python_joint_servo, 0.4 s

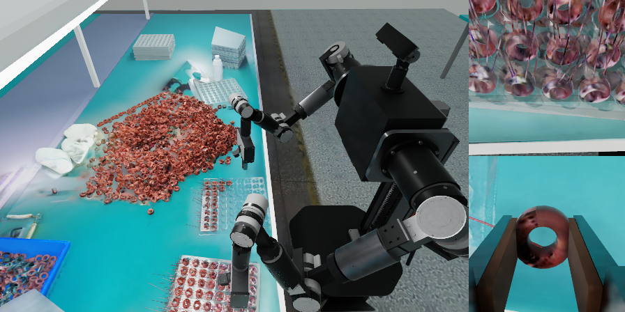R joints 143 -107 -106 -79 4 134 14, 447 -137 63, 0 0 -100, 20 -98 0, 21. L joints -128 -90 103 -111 -14 146 -20, 495 458 129, 3 -1 -100, -4 -100 1, 74. Camera 509 806 965, -1 -75 -67, -100 2 0
right.servo_j([2.503, -1.859, -1.842, -1.373, 0.074, 2.334, 0.238])
right.gripper.move(0.021)
left.servo_j([-2.234, -1.577, 1.792, -1.943, -0.237, 2.546, -0.344])
left.gripper.move(0.074)

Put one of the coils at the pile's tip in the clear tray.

right.servo_j([2.529, -1.933, -1.900, -1.215, 0.088, 2.214, 0.279])
right.gripper.move(0.009)
left.gripper.move(0.073)
